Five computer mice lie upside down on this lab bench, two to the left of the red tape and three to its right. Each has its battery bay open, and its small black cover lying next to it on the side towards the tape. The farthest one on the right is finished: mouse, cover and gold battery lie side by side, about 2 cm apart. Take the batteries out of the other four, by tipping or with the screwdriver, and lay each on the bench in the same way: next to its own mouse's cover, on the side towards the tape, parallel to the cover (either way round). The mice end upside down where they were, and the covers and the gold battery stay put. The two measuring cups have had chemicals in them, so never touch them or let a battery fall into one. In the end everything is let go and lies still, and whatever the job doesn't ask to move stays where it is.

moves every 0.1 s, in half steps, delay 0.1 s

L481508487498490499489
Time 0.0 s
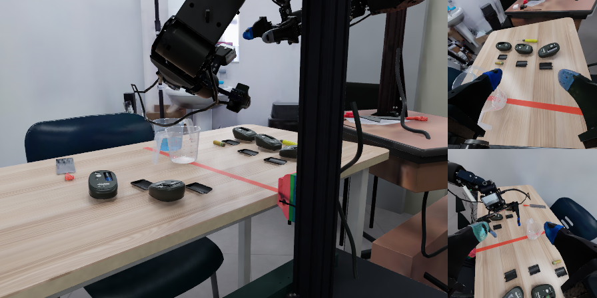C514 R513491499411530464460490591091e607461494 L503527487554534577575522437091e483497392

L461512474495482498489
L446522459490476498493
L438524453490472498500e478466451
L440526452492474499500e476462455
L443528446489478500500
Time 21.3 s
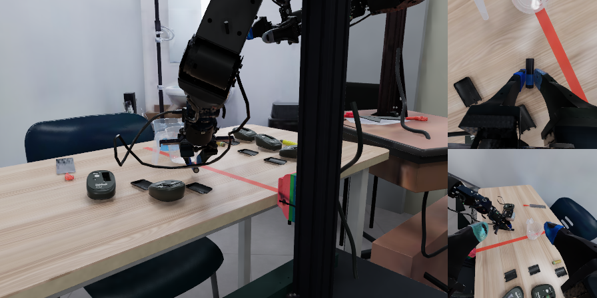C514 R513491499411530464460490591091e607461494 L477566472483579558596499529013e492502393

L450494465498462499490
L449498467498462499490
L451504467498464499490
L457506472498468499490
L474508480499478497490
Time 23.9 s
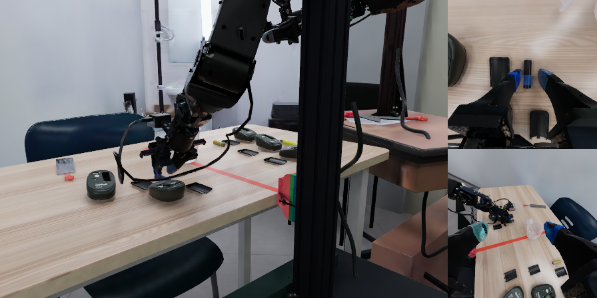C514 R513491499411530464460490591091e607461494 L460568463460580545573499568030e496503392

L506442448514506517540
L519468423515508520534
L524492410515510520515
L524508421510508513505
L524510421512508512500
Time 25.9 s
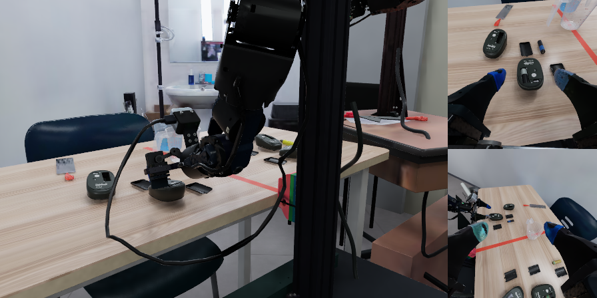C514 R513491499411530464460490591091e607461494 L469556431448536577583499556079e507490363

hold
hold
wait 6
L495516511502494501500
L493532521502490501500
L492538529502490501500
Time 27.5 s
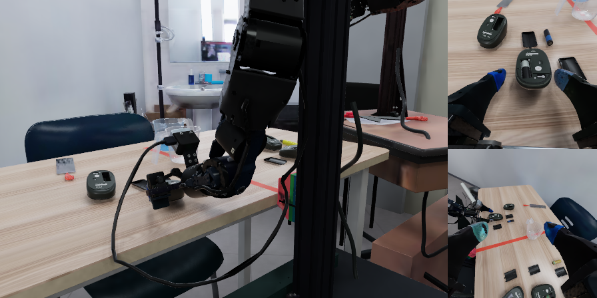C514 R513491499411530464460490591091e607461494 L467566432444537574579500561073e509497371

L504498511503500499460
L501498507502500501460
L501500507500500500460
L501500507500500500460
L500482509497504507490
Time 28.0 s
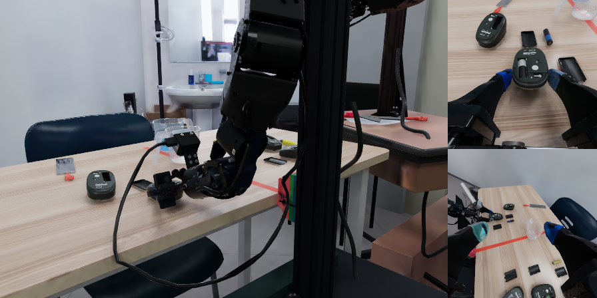C514 R513491499411530464460490591091e607461494 L467566433444537574579500561057e509497371

L502464510493506512490
L505458518487512520490
L509468519477514527490
L513474534476514529490
L516478544478516530490
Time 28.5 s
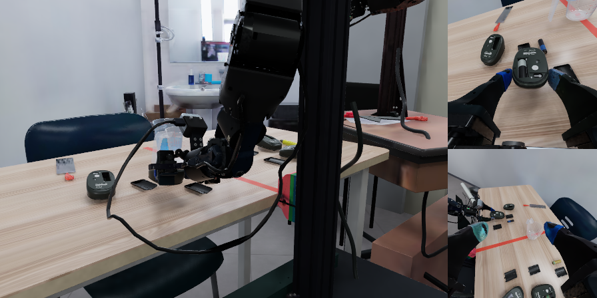C514 R513491499411530464460490591091e607461494 L467559438443536573582520554057e508495369

L514482552478516530490
L507480558479514532490
L507480562479514532490
L511482564480514531490e512522532
L514482563480514531490e522524534
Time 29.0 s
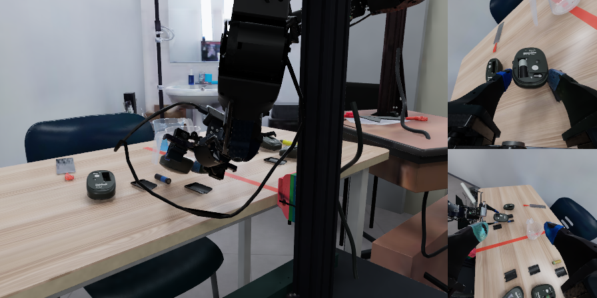C514 R513491499411530464460490591091e607461494 L471556450443538573578552535057e505498373

L514486558481510529490
L513488554481512529490
L515488555480514531490
L514492548477514532490e518518534
L515494546478514530490e520516533
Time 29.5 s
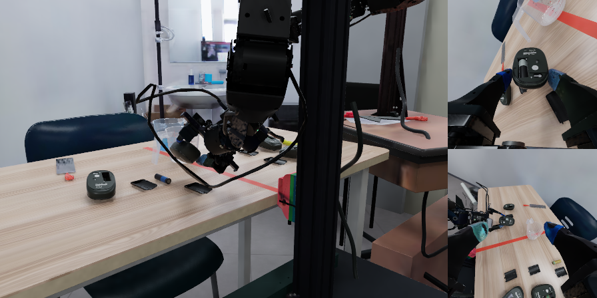C514 R513491499411530464460490591091e607461494 L475553463442537572564576513057e508502381

L512496536479510528490
L512498532478512530490
L516500529476514529490
L513504525476514529490
L510504522478514530490
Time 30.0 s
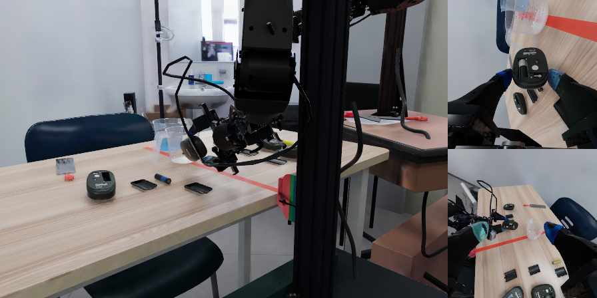C514 R513491499411530464460490591091e607461494 L478552470441537572542590489057e510505387

L510506517478514530490
L510508513476514529490
L509508510476514529490
L508508508476514529490
L507510505476514529490
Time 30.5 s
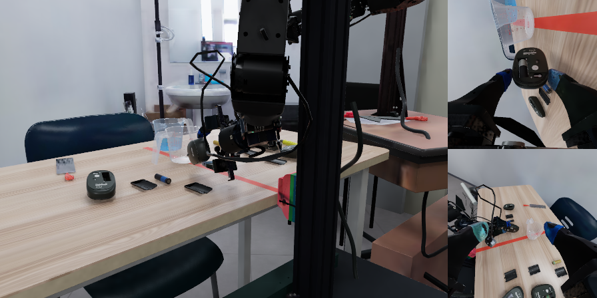C514 R513491499411530464460490591091e607461494 L481555473441537571516592465057e508506391

L503504503487508519490e469500517
L501504503487508519490e461498518
L497506503479514528490
L491508500475516533490
L496508500476516531490
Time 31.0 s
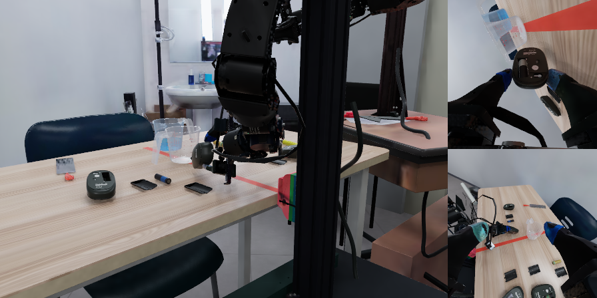C514 R513491499411530464460490591091e607461494 L484557474441538571494586449057e504506395

L496504500478514530490e472496518
L494502499479512528490e470496519
L492498503483512523490
L488496501487508519490
L492498499493504512490
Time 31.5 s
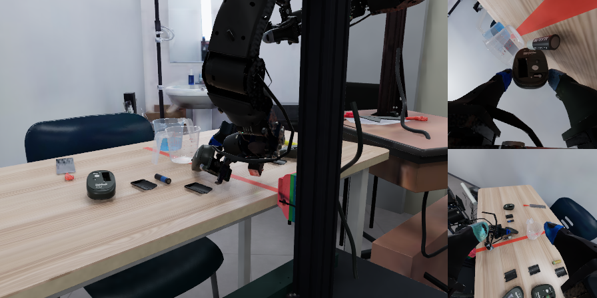C514 R513491499411530464460490591091e607461494 L484558474441538571470571436057e500506398

L493498497498500505490
L495500498
L495500498
L495500498
L495498498
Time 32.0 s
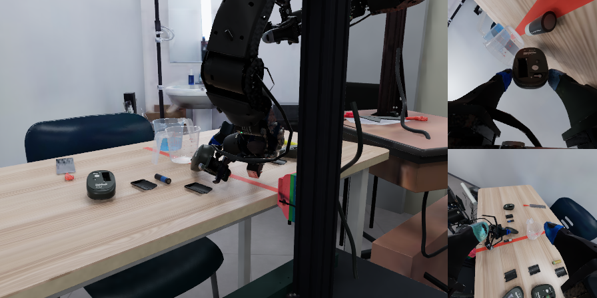C514 R513491499411530464460490591091e607461494 L484558474440538571468569435057e499506399

L496498498
hold
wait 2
L498496499507498494490
L500490500513494486490
L501486498519490478490
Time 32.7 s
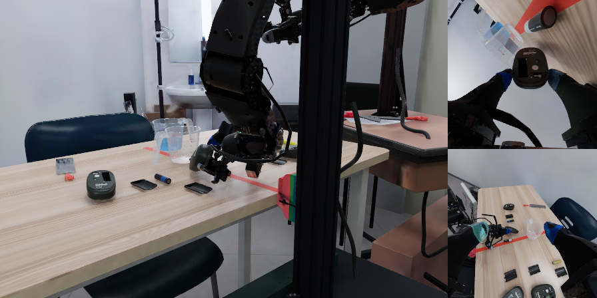C514 R513491499411530464460490591091e607461494 L483558474440537571469571437057e499506398

L501484498523486473490
L502490495522486470490
L503490497522486470490
L502490496524486471490
L500490496524486469490
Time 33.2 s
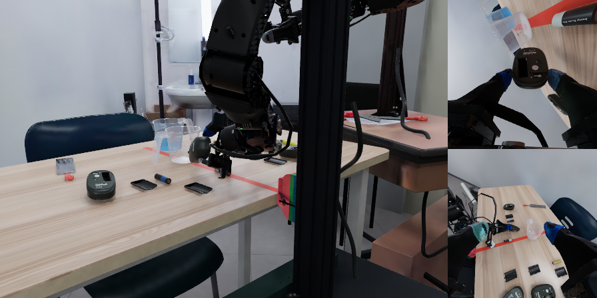C514 R513491499411530464460490591091e607461494 L482553475440536572492586450057e499505396

L498494495523486468490
L498494495522486470490
L497494492524486471490
L495496491524486471490
L492498488522486470490
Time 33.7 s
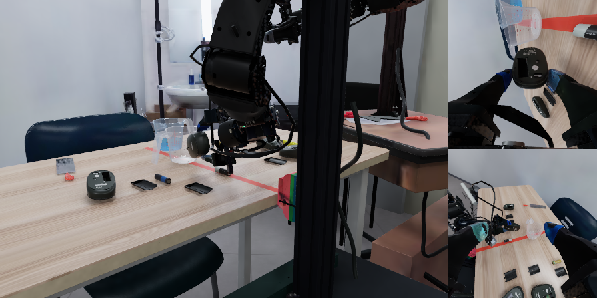C514 R513491499411530464460490591091e607461494 L480551474440535572520593470057e500505393

L493498486524486471490
L490500483524486471490
L490502478523486468490
L490502474524486471490
L489502471524486471490
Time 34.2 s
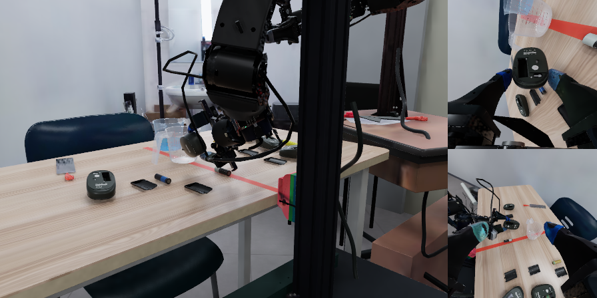C514 R513491499411530464460490591091e607461494 L477550471441535572546589494057e500504388

L489508465522488470490
L486506461522488470490e526492461
L485508454522486470490e534490458
L488510449523484468490
L496514446521486468490
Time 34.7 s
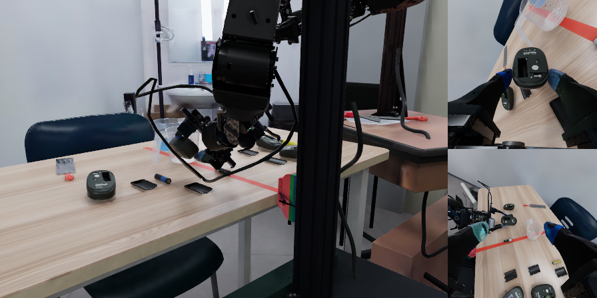C514 R513491499411530464460490591091e607461494 L473551463442535573566573517057e504502381

L487510444521486472490
L487510440521486472490e538484464
L486512437522486470490e544484465
L490518432521482468490
L497518437521486468490
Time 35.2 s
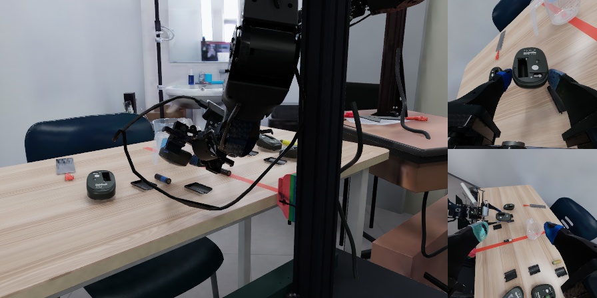C514 R513491499411530464460490591091e607461494 L470553451443535574579548538057e508498373

L494518438520486469490
L488518438519486471490
L490522443519486471490
L491522452518486475490
L495516467512490483490
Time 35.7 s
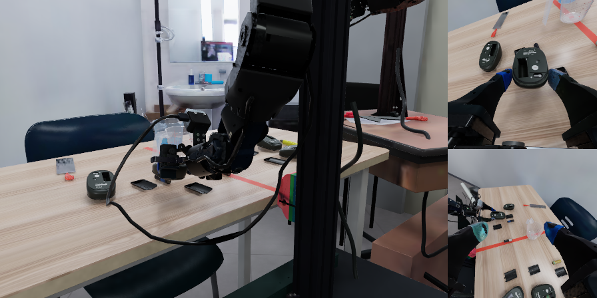C514 R513491499411530464460490591091e607461494 L468558439445536575583517553057e511496369

L496516479507492488490
L500518485507492488490
L499518487509492489490
L498510495508494492490
L496508498506494496490
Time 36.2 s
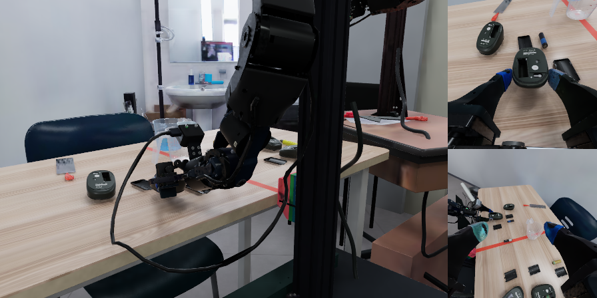C514 R513491499411530464460490591091e607461494 L468563434445538575581505558057e512496370

L497510501506496496490
L499512502506496496490
L499512502506496496490
L500506504503496497490
L500502504503498499523
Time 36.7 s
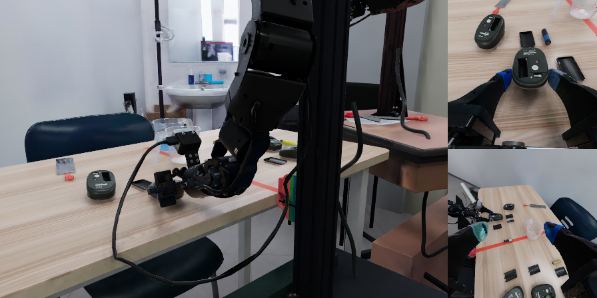C514 R513491499411530464460490591091e607461494 L468566433444537574580501560057e512498372

L501500503503498499523
L499500502503498499520
hold
hold
hold
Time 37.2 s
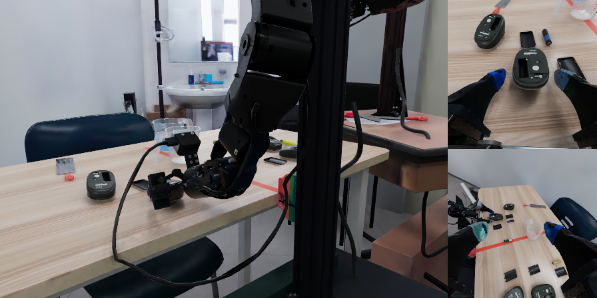C514 R513491499411530464460490591091e607461494 L467566433444537574580500560079e512498372

hold
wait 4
L502482501
L500466500
L508448508493500497500
L517444512482498492500
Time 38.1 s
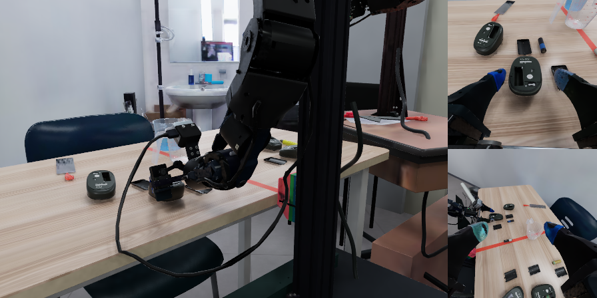C514 R513491499411530464460490591091e607461494 L468561436444536575580498561079e513497371

L531460538480498485467
L539486550476496481467
L532498542482498486479
L530494555489498486500
L531502558480494485500
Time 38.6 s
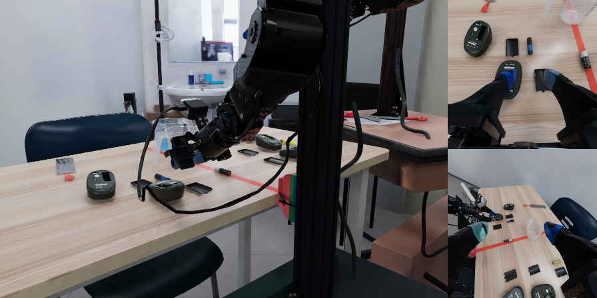C514 R513491499411530464460490591091e607461494 L474557443447556564577500564046e514495368

L532498560487496485500
L528496565489498486500
L529504563483496484500
L529500563489496486500e524532565
L528500565489496486500e531528573
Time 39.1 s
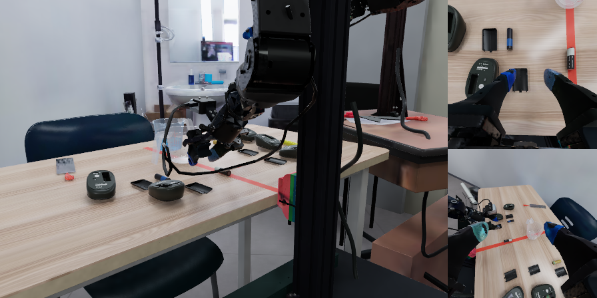C514 R513491499411530464460490591091e607461494 L483559456455573552575500566046e514502379

L534510561482492481500
L528504560487494485500
L527504562487496485500
L526510555485496485500
L524508554489496486500
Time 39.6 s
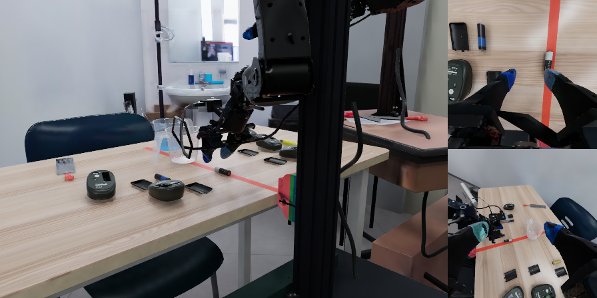C514 R513491499411530464460490591091e607461494 L491562468464585538572500569046e517507396

L515512540491496490500
L510518526494498493500
L506520516495498496500
L505518513495498496500
L502512510
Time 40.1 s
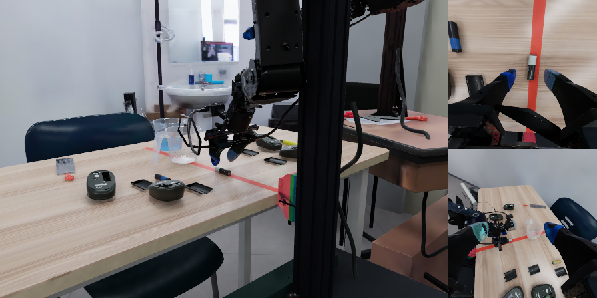C514 R513491499411530464460490591091e607461494 L495567475470590531572500570046e517507407

L499510506
L497512501
L499516497
L498516499
L500512500
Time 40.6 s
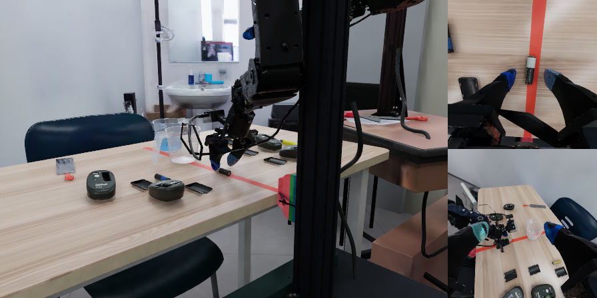C514 R513491499411530464460490591091e607461494 L495570476470591530571500571046e517507410

L498504499
hold
hold
hold
L498500499500498500460
L498500499500500500460
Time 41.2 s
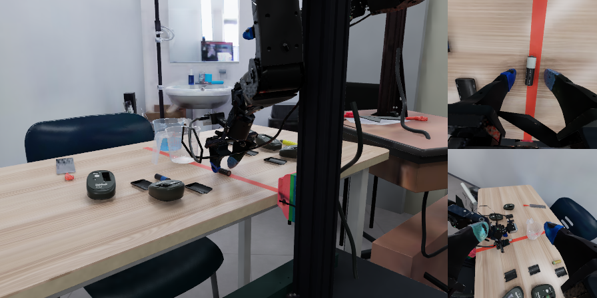C514 R513491499411530464460490591091e607461494 L495571476470591530571500571039e517507410

L500500500500500500468
L500500500500500500487
L498500499500500500487
L500500500500500500487
L497482488
L495462476
L487468450
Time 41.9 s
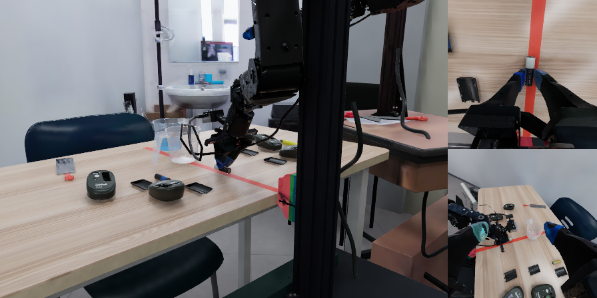C514 R513491499411530464460490591091e607461494 L494568476471591531570498571014e517507409

L487490424497504501490
L487502416496504500490
L492504440
L495512452
L496516459
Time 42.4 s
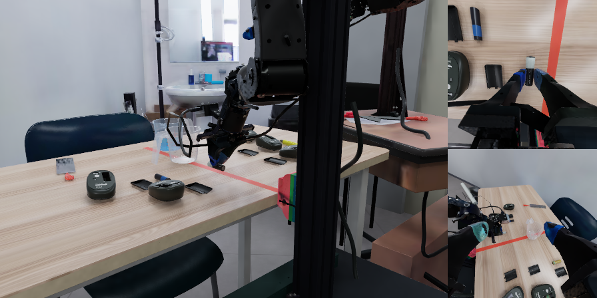C514 R513491499411530464460490591091e607461494 L491564463471590531571499570014e516507396

L494518458
L495514463
L498510471497502501490
L498508479
L499510488
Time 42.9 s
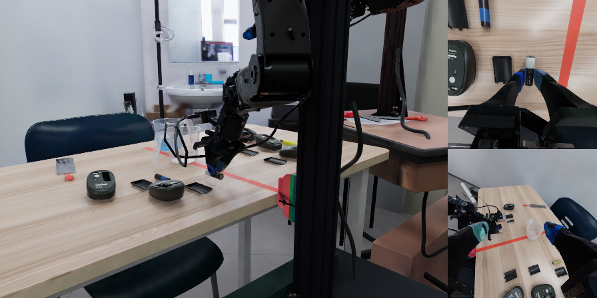C514 R513491499411530464460490591091e607461494 L490567457471591531572500570014e516506391

L501514494e513500501
L501518494e512500503
L505520493
L506516496
L503510497499500497514
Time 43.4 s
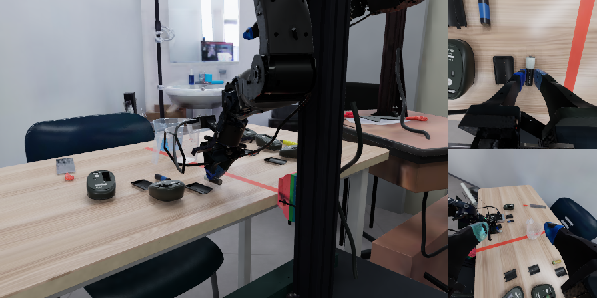C514 R513491499411530464460490591091e607461494 L489570456470590531572500569014e517506391

L505504498501500498512
L503502499500500500510
hold
L503502497
L503502497
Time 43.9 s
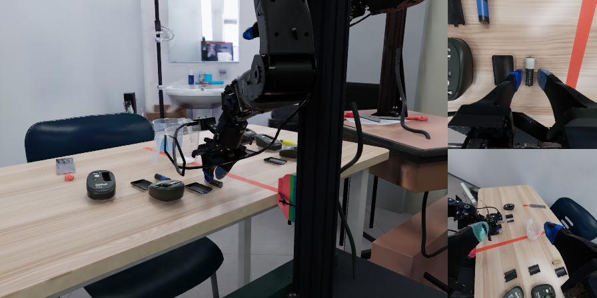C514 R513491499411530464460490591091e607460494 L489570455471590531572500569025e517506390

L503500499
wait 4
R503514508501510498489 L500482500500500500508
R509526515500518496489 L500464500500500500508
R517544516498524490493 L490446489502500501540
R518548519499526488500 L479438473499502502540
R517544516500522491500 L477446468498500504534
R515540515499522493500 L464458458498500504515
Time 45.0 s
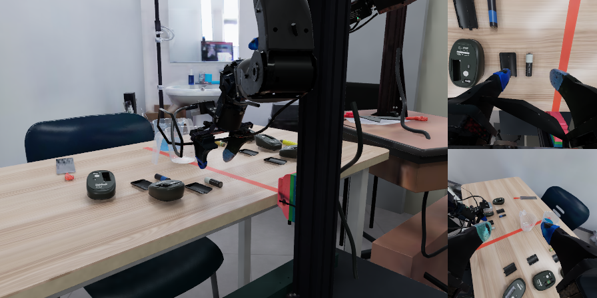C514 R516498504408534481477491597080e609457493 L489560454473591532573498569069e516505386

R516544518497524492500 L461466445497500501505e499484458
R519548517495524491500 L453466438e499480454
R511530509498514495500 L474480460
R512534512498516495500 L473482457
R516546524497526492500 L465474450
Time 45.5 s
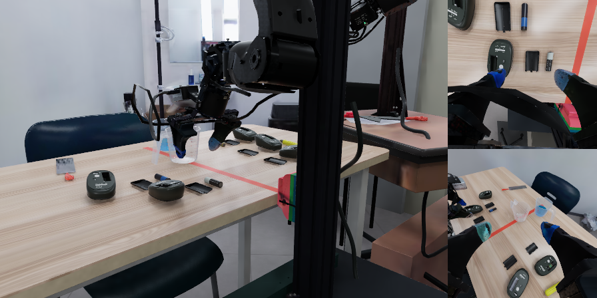C514 R519507509408539497494492599080e609457493 L481552444472591531572499570079e515502378

R518548519495524491500 L460474447
R519554521495526491500 L469480456
R522562529495532491500 L474482460
R517552521494524493500 L479486469
R518552519494524493500 L488494484
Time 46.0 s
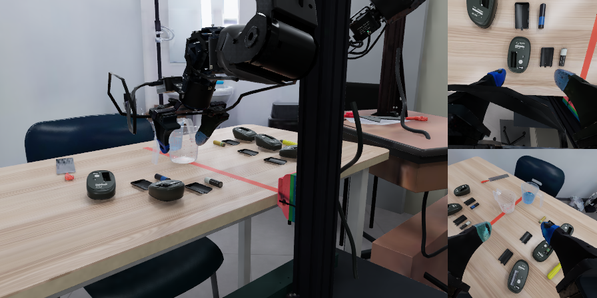C514 R524518515412544517516494598080e609460493 L474547434471591531572499570079e512497371

R520560529494530493500 L498498495
R518552519494524493500
R518552519494524493500 L496498498
R518558528494530493500 L496498498
R517552521494524493500 L496498498
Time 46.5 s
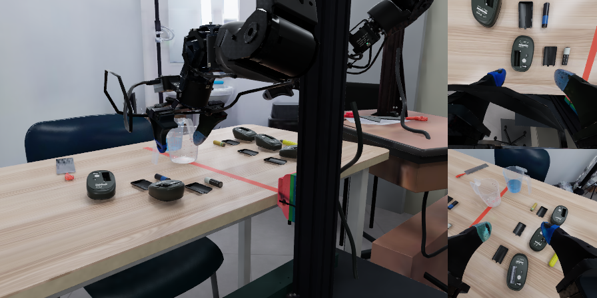C514 R528530522420549535537495593080e607467492 L474547433471591530572499570079e512496370

R516550518493524495500
R521558527492532494500
R518548519493524495500
R513544515493522497500
R514546522493526495500
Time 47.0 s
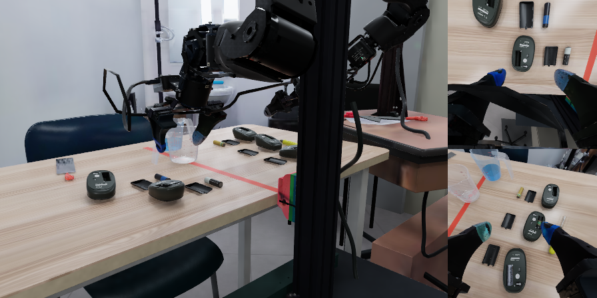C514 R532542527432555548556498583080e605476490 L473547432471591530572500569079e512496370

R513544519493524495500
R509534515495520498500
R508526517496518498500
R507522514496516498500
R505518513498514499500
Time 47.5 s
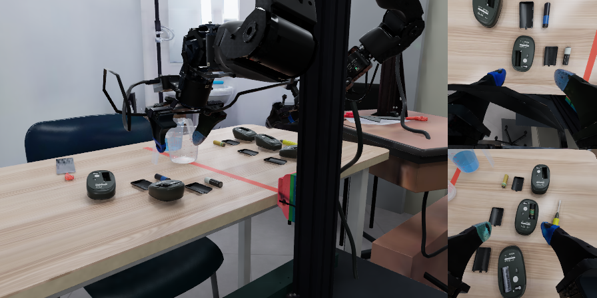C514 R536551530443560556570499572080e602482488 L473547432471591530572500569079e512496370

R504514511498512499500
R503512508498510499500
R503512508498510499500
R504514511498510499500
R505514509496510498500
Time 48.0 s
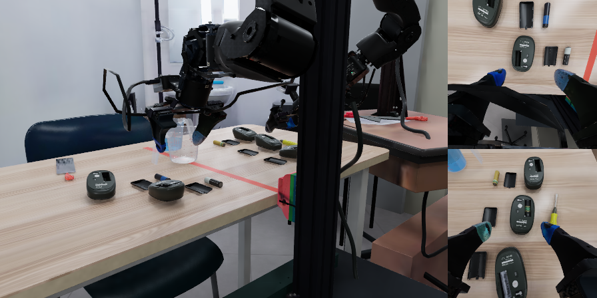C514 R537555532448561560576499565080e600485487 L473546432471591530572500569079e512496370

R503506508498506499500
R500500504
hold
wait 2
R494518515500506500500
R486536527500510500500
